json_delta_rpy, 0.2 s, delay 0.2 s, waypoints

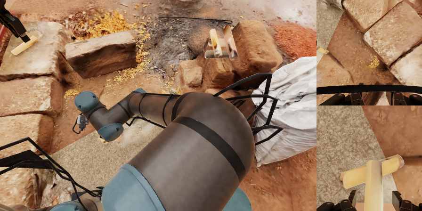R 358 201 65, 0 -1 -100, 100 4 0, 65. L 624 446 431, 0 0 -100, 61 79 0, 42. Camera 83 2 841, 45 -9 -89, -10 -99 5

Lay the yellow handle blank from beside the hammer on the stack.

{"right": {"position": {"x": 0.0, "y": -0.7, "z": -1.3}, "rotation": {"roll": -0.1, "pitch": -0.1, "yaw": 0.1}, "grip": 0.29}, "left": {"position": {"x": 0.0, "y": 0.1, "z": 0.0}, "rotation": {"roll": 0.1, "pitch": -0.2, "yaw": 0.0}}}
